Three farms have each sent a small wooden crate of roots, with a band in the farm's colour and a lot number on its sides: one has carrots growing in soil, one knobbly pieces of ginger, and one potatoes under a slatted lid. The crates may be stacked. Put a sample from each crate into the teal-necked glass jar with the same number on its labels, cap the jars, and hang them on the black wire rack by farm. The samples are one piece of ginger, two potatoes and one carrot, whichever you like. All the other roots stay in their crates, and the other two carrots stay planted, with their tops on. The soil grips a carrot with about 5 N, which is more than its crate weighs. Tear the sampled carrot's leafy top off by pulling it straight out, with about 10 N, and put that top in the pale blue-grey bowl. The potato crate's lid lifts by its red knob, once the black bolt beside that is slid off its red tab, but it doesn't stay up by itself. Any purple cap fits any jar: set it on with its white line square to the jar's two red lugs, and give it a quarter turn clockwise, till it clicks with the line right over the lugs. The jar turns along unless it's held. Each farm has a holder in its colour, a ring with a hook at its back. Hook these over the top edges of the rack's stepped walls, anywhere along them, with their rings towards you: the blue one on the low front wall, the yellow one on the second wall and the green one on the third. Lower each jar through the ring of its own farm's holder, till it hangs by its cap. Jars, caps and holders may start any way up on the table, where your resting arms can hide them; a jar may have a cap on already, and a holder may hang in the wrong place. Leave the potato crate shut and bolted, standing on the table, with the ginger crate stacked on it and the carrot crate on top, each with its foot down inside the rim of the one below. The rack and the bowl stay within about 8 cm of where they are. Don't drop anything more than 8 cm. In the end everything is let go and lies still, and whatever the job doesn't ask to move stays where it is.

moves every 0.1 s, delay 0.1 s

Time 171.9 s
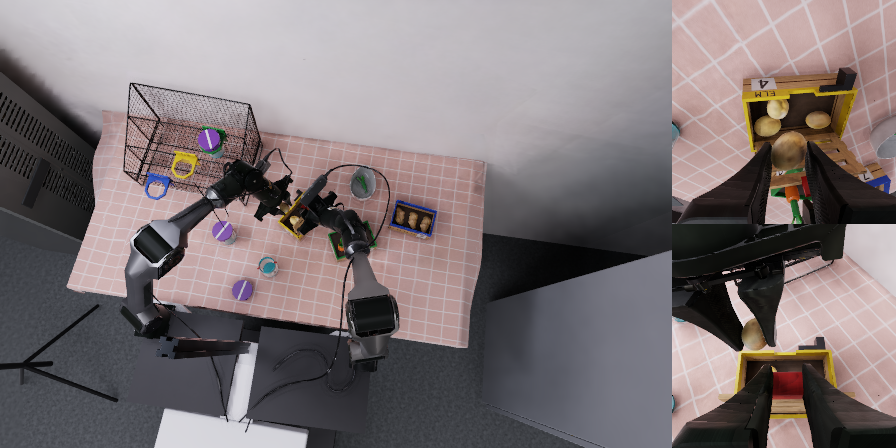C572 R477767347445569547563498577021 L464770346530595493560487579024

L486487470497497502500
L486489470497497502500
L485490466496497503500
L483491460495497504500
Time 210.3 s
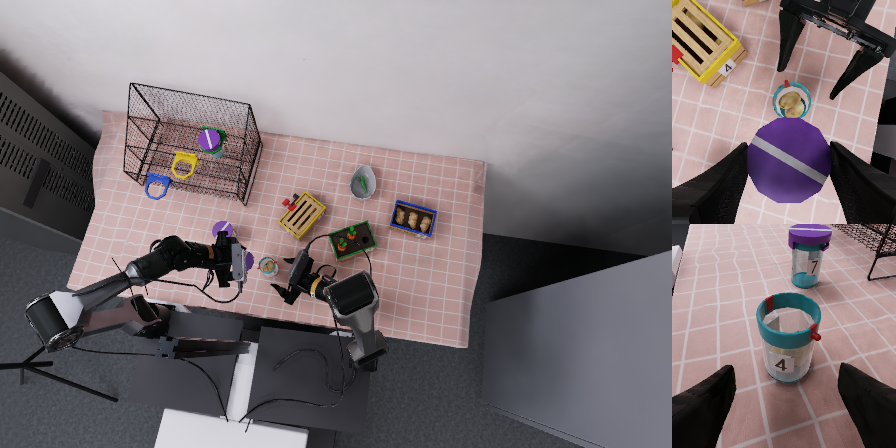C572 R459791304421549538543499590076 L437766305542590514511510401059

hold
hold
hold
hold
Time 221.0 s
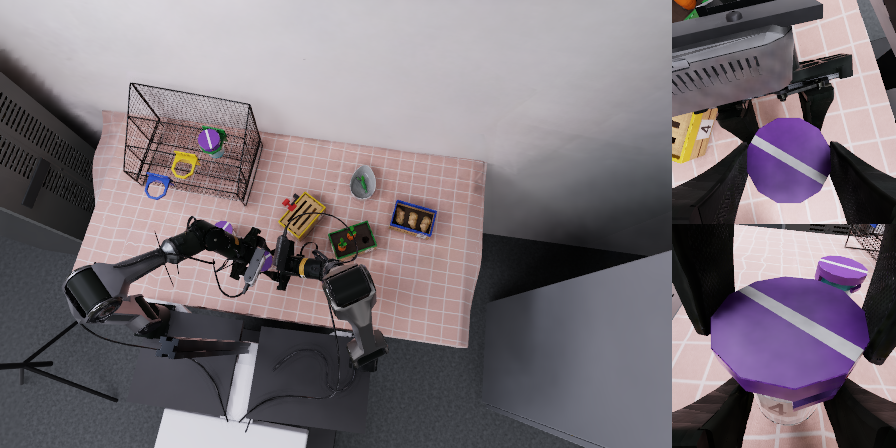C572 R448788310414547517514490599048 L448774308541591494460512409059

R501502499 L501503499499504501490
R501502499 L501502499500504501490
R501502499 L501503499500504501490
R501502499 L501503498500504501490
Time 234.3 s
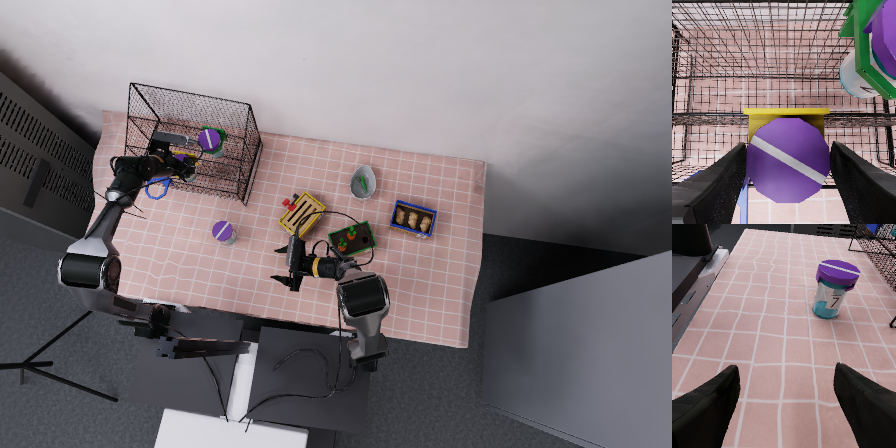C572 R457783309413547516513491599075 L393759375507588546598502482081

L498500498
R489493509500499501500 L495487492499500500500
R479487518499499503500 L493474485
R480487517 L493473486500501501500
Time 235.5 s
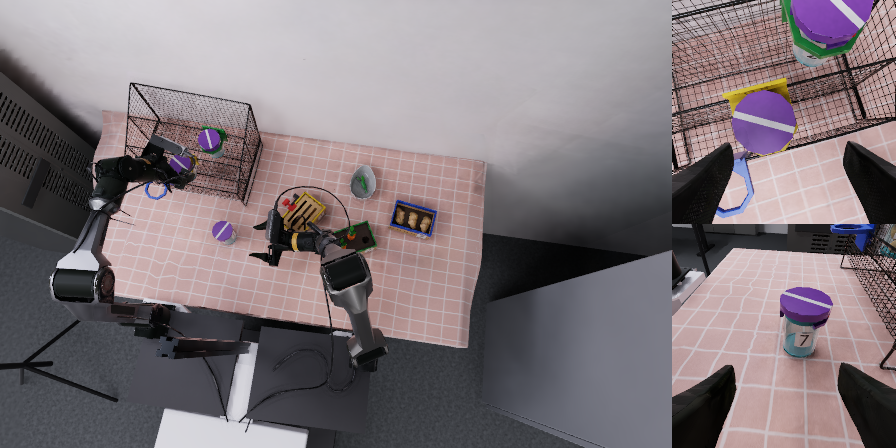C572 R439785327409540511510496599076 L394750365519589541589502454084

R475511514498498506500 L506490481500516501500
R477509510498498506500 L507495477499516501500
R476508508499498506500 L509499473499518500500
R476508507499499506500 L512503468499522501500
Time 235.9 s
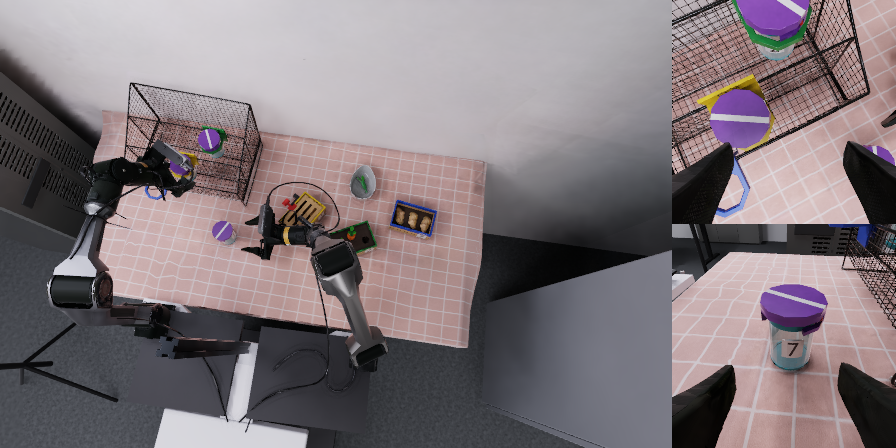C572 R432790332407536508508498600076 L396749359526589536578503437084

R478506505498499506500 L515506465499525501500
R485501503499499505500 L516510465499525501500
R491498502499499504500 L517513465499525500500
R494496501 L518517466499525500500
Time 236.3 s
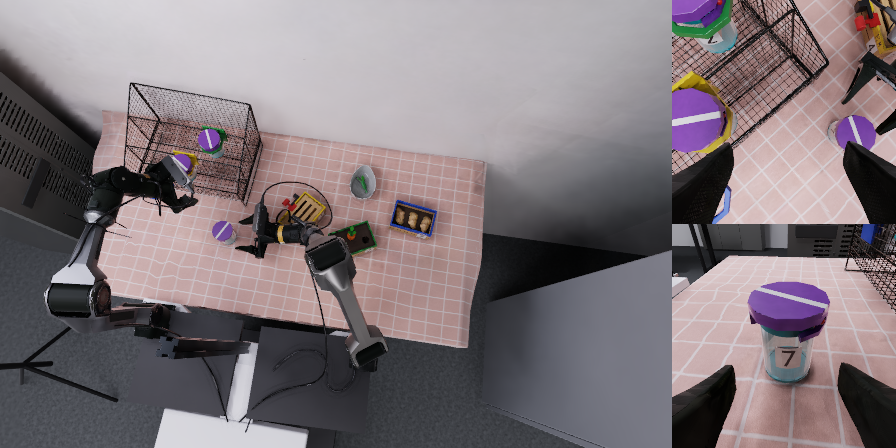C572 R427792333406534507507499600076 L400753349534590528558503419084

R495496500 L518519466499525500500
R495497500 L517522468499525500500
R495497500 L516523471500524500500
R496498500 L511515480500517500500
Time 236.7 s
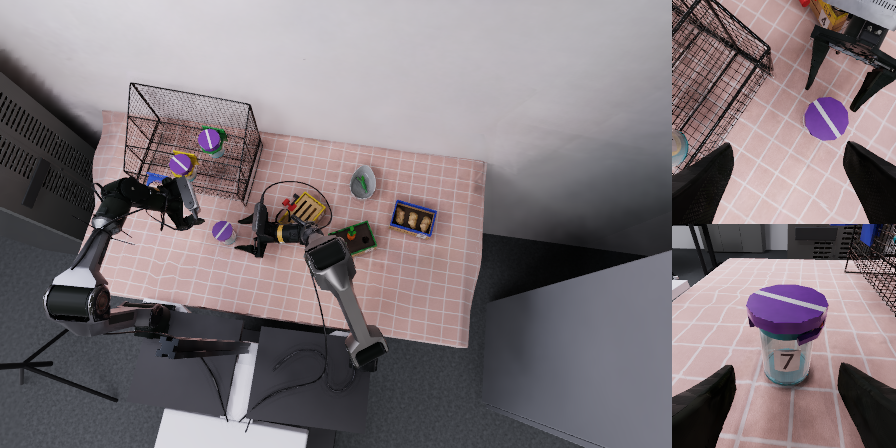C572 R427792333406533507507499600076 L405761339540590516534502406084

R497498500 L509513485500516500500
L508513488500514500500
L509515488500514500500
L506512491499510500500
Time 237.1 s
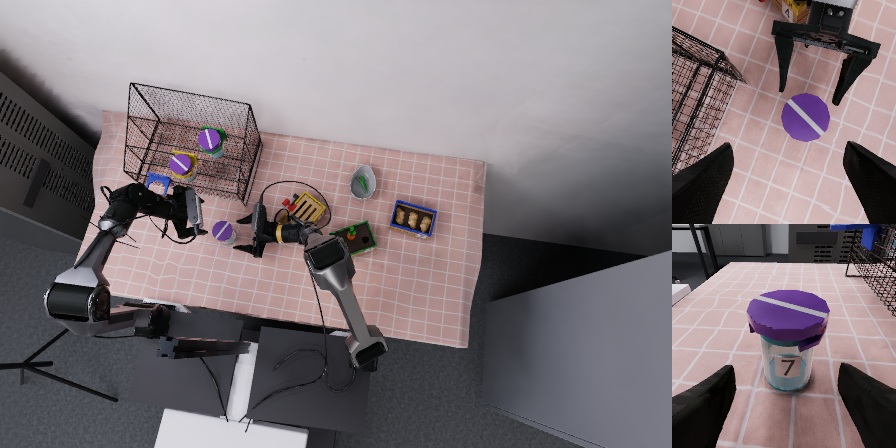C572 R426791333405532506507500600076 L408765335542590510518503402084

L505511493499509500500
L505510494498509500500
L505510494498509500500
L504510494498508500500
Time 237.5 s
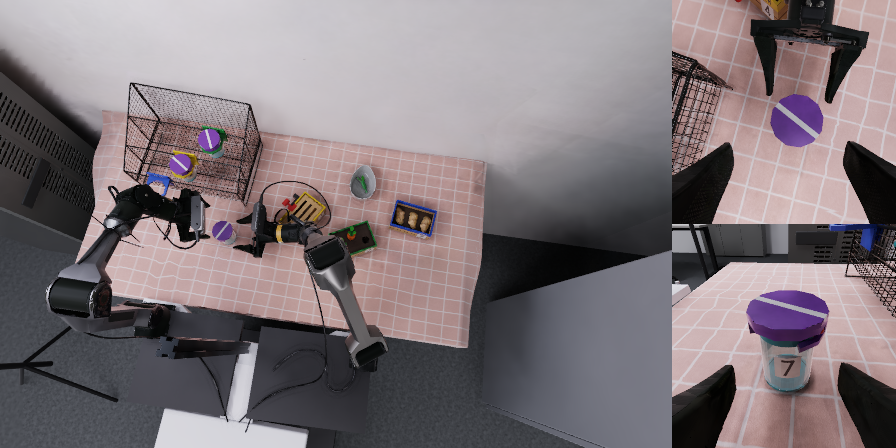C572 R426791333405532506507500600076 L409768334542590506508503400084

L503508495498506500500
L503508495498507500500
L504508496498508500500
L504507496499508500500
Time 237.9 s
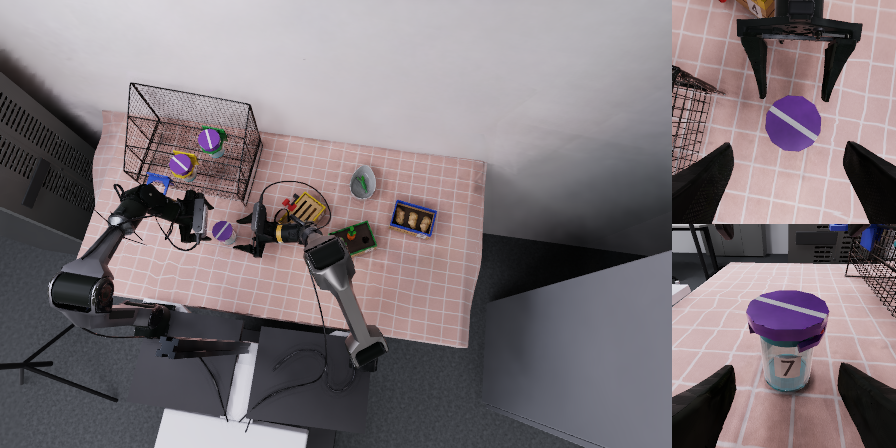C572 R426791333405532506507500600076 L410771333542591503500503400084

L503503497499505499500
L501501498
hold
L500500498
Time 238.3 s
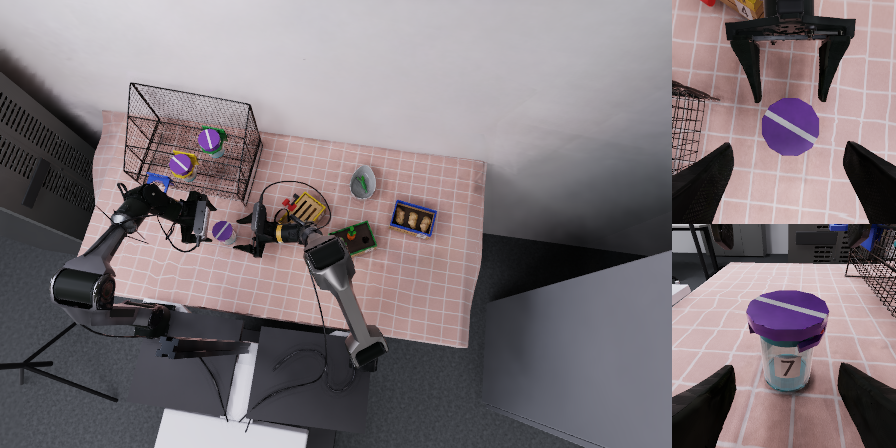C572 R426791333405532506507500600076 L411771333543590502496504400084

L500500498
hold
L500500498
L500500498
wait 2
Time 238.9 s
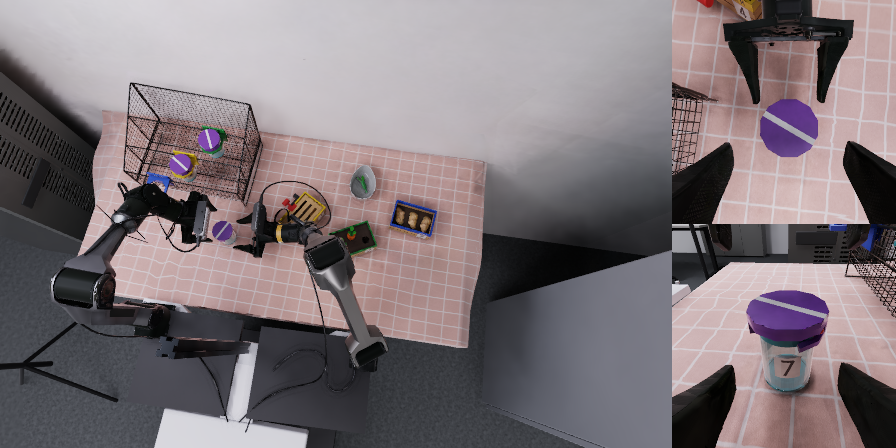C572 R426791333405532506507500600076 L411772332543590500496503400084

hold
hold
hold
R493507501 L505509500
R487513502501501500500 L508517500
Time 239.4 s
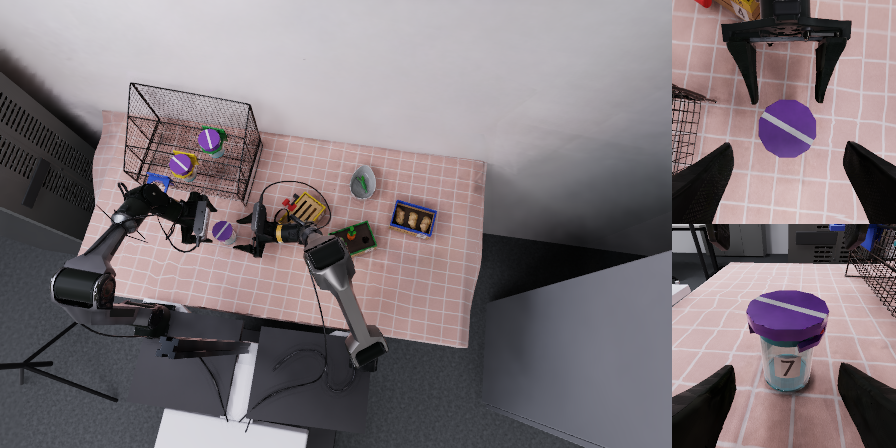C572 R426792333405531506507500600076 L411772332543590500496502400084

R487513502 L508517501
R487510502 L508517501
R488507503 L507515501
R489506504 L507514501
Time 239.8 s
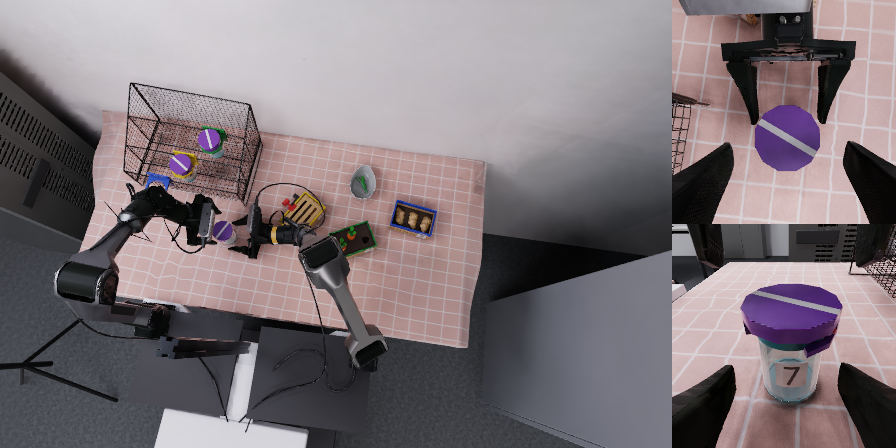C572 R421795333405530507507500600076 L414777332543590499496501400084

R491507503 L506513501
R494506503 L504510501
R494506503 L504509501
R494506503 L504509501
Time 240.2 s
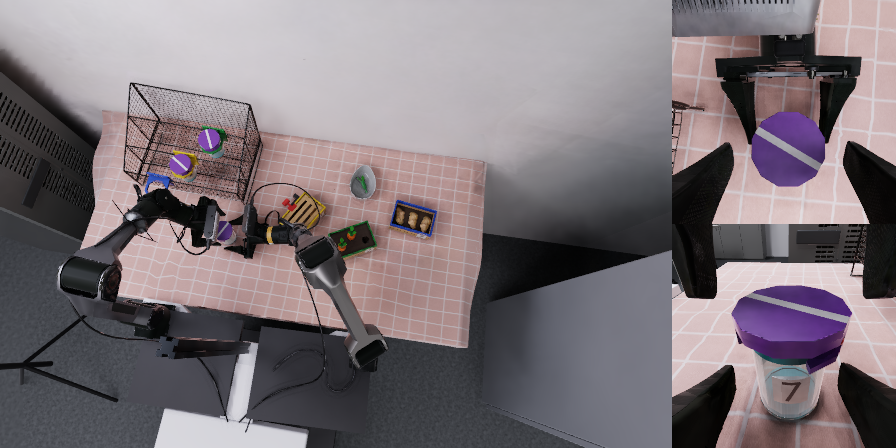C572 R418796333405530507507500600076 L415780332543590499496501400084

R493506503 L504509500
R494506502 L504509500
R497505502 L503506500
R499504502 L501504501
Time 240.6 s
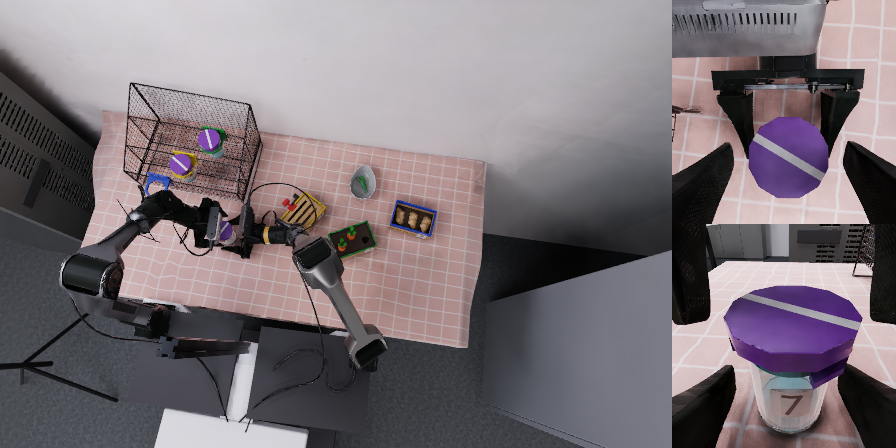C572 R415797333405530507507499600076 L416783332543590499496501400084

R500504502 L500502501
R501503502 L500502501
R501503502 L500502501
R501503502 L500502501
R501503502
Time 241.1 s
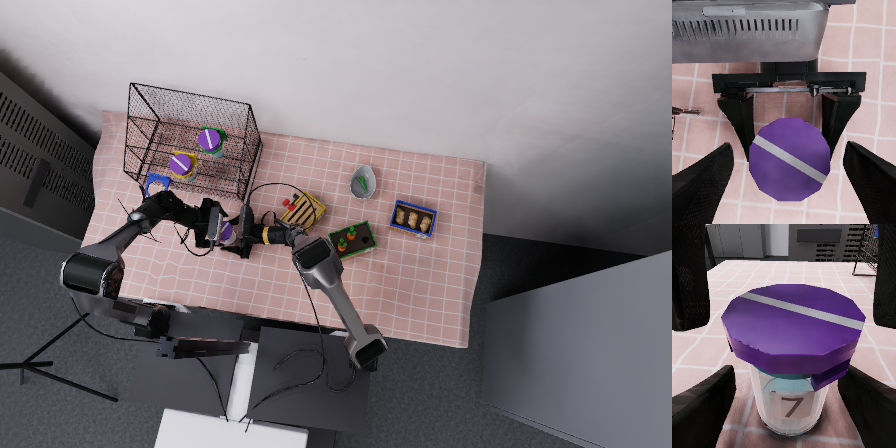C572 R415797334405531507507499600076 L416783332543590500496502400084

R501501502
R500500501
hold
hold
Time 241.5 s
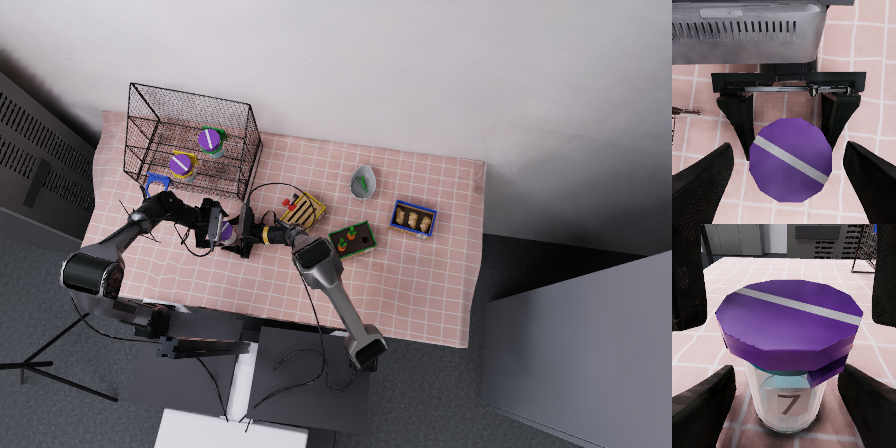C572 R415798334405532508508499600076 L416783332543590500496502400084

hold
R500500500499500500460 L500500500499501500460
R500500500499500500460 L500500500499501500460
R500500500499500500460 L500499500500501500460
R500500500500500500460 L500499500500500500460
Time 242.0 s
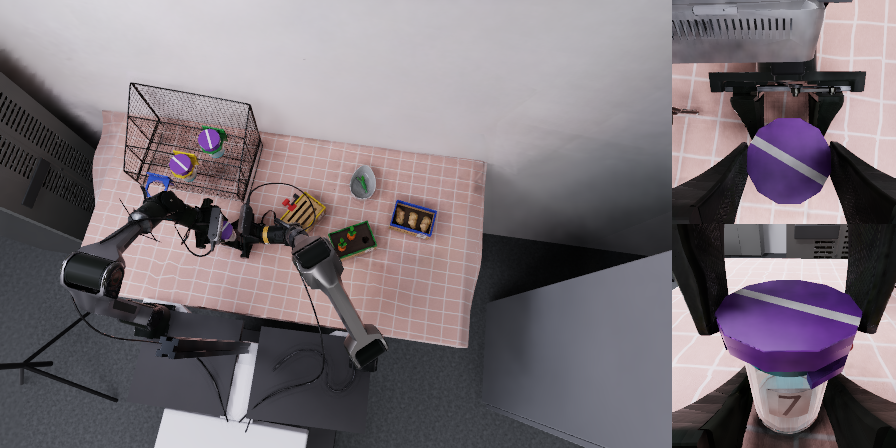C572 R415797334405532508508500600048 L416784332543590500496502400059

R500500499500500500460 L500499500500500500460
R501500500500500500460 L500499500500500500460
R501500500
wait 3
R500500499500507500490 L500499501500493500490
R500500500500514500490 L500498501500485500490
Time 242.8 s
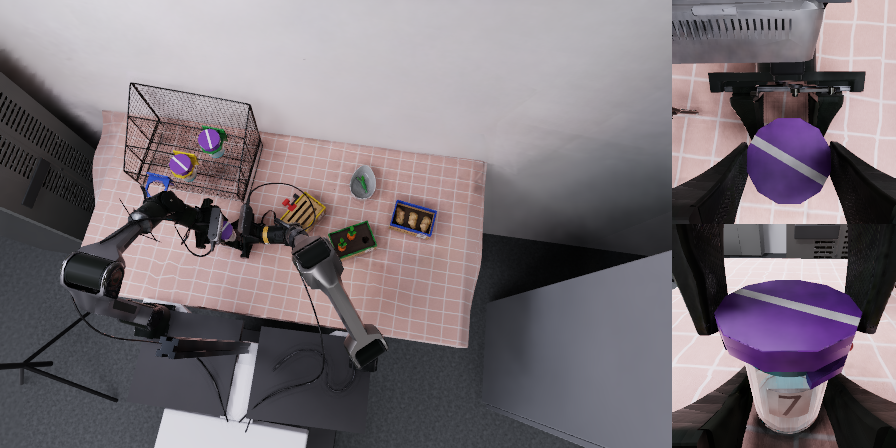C572 R415797334405531509509500600048 L416784332543590500496502400059

R501500501500520500490 L500499501500479500490
R501500502500522500490 L500499501501476500490
R502500503500523500490 L500499503501475500490
R502500504500523500490 L500500503500474499490
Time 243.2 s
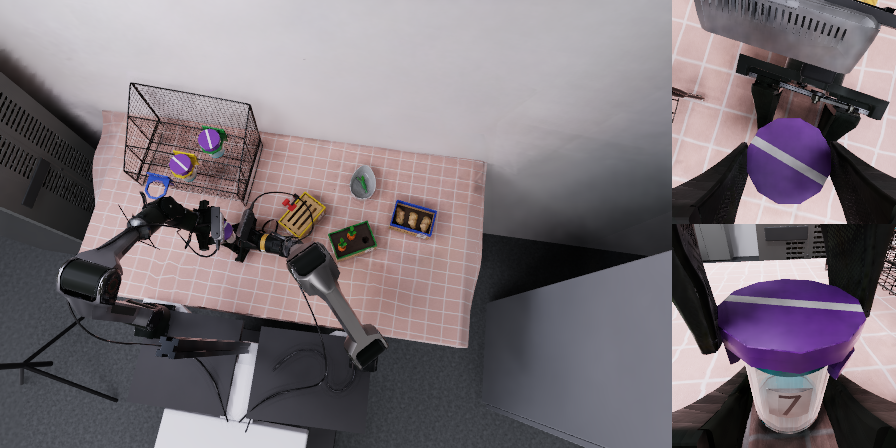C572 R415797334410531530531501595048 L417784332541591509518501402059

R503500503500523499490 L500499503501475499490
R503500503500523499490 L500499502501475499490
R502500501500521499490 L499499501501477499490
R502500501500520499490 L500499501501479499490
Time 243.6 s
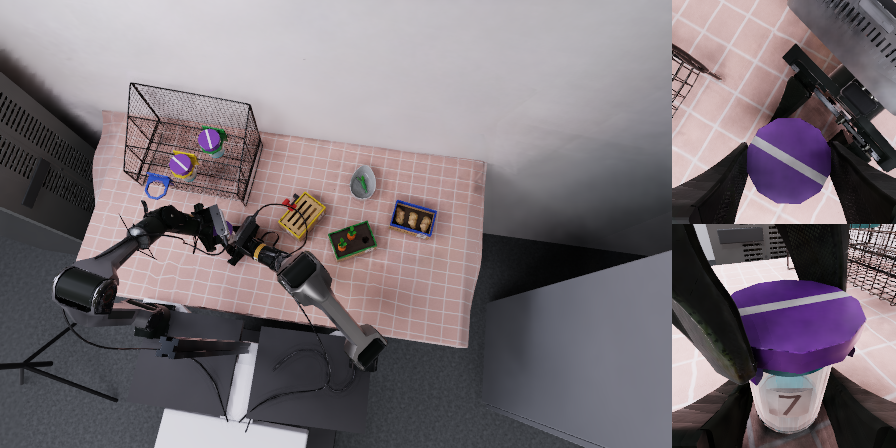C572 R415797335420531552555501584048 L417784332537591519543502410059

R502500500500513499490 L500499501501486500490
R502500500501507499490 L500499500501492500490
R502500499 L500499500501496500490
R502500498
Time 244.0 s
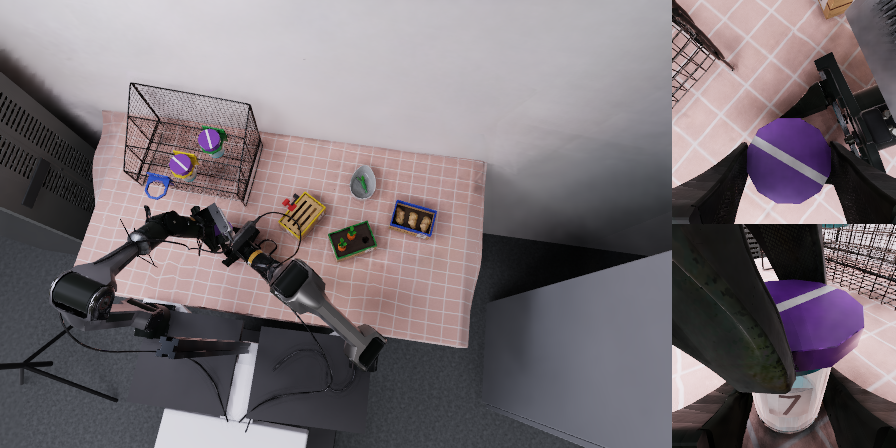C572 R415797336427531560564501577048 L417784332535591523553501415059

R501500499
R501499499
R501499499
hold
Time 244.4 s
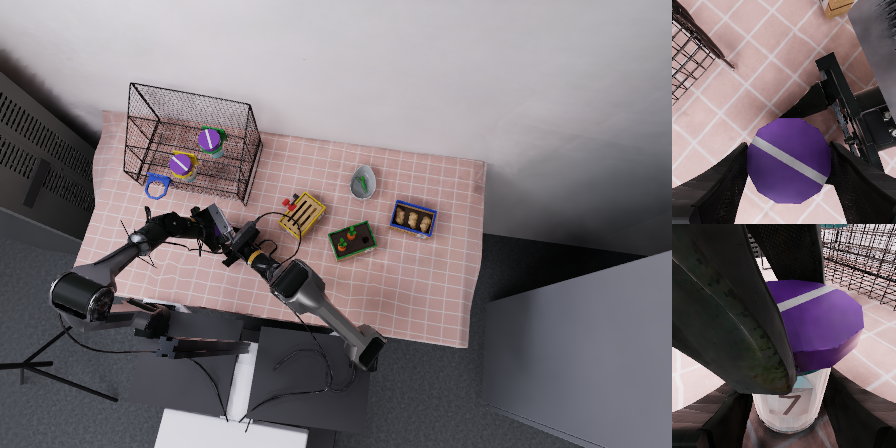C572 R416797335427531561564500577048 L417784332534591524553502415059

hold
L500497500
L500494501
L499492501
